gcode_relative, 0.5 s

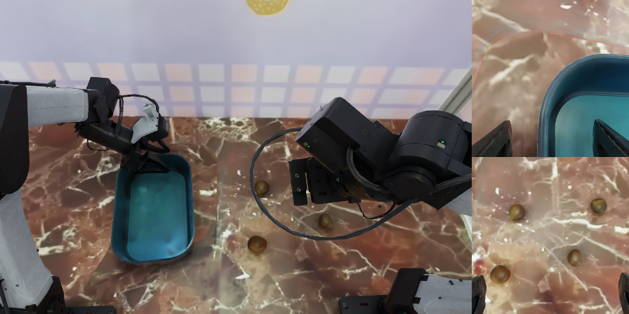R 186 -162 219, 49 4 -87, 10 -100 1, 98. L 344 142 48, -4 -74 -67, -98 -9 15, 58. Camera -81 11 697, 55 -5 -84, -4 -100 3

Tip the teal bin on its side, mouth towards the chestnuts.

T1 G91 G1 X0.2 Y-1.3 Z-1.1 A0.5 B-1.9 C-1.4 S56.2
T2 G91 G1 X0.0 Y0.0 Z0.0 A0.1 B-0.1 C0.0 S15.6
